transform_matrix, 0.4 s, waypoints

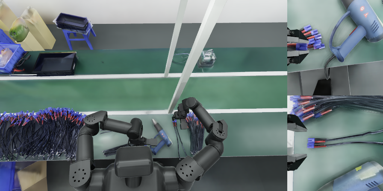R 420 -340 103, 0 0 -100, -2 100 0, 50. L 214 -43 109, -2 -17 -99, -99 11 0, 16. Camera 29 -38 1274, 47 -2 -88, -3 -100 1
right matrix: -1.000 -0.019 -0.002 0.420 -0.019 1.000 0.005 -0.340 0.002 0.005 -1.000 0.103; gripper: 0.050
left matrix: -0.109 -0.994 -0.023 0.214 -0.979 0.111 -0.170 -0.043 0.172 0.004 -0.985 0.109; gripper: 0.016

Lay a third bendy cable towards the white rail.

right matrix: -1.000 -0.019 -0.001 0.420 -0.019 1.000 0.005 -0.340 0.001 0.005 -1.000 0.103; gripper: 0.051
left matrix: -0.029 -1.000 -0.001 0.279 -0.984 0.028 -0.174 -0.044 0.174 -0.004 -0.985 0.099; gripper: 0.001
